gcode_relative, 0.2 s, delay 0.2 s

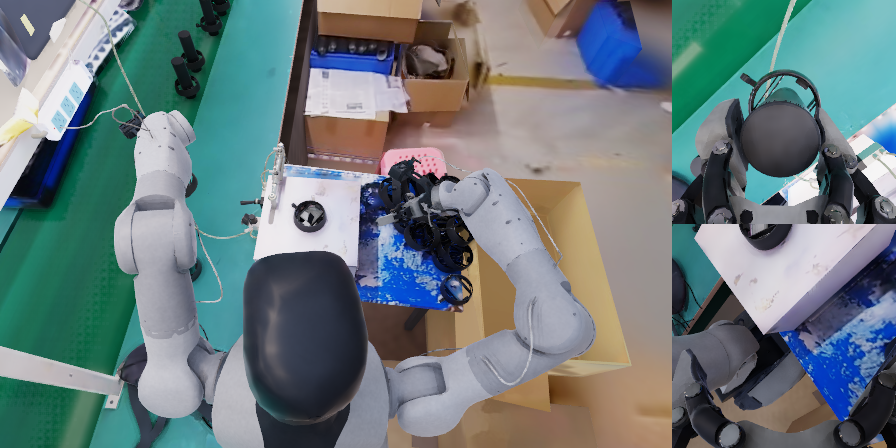R 438 -175 304, 13 69 -71, 70 -58 -43, 125. L 542 443 312, 33 41 -85, 78 -63 0, 56. Camera -83 -49 1163, 49 1 -87, 7 -100 3

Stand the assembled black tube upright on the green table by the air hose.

T1 G91 G1 X0.0 Y0.0 Z0.0 A0.0 B0.0 C0.0 S125.8
T2 G91 G1 X25.1 Y-17.8 Z-25.0 A0.2 B0.1 C-2.3 S27.4
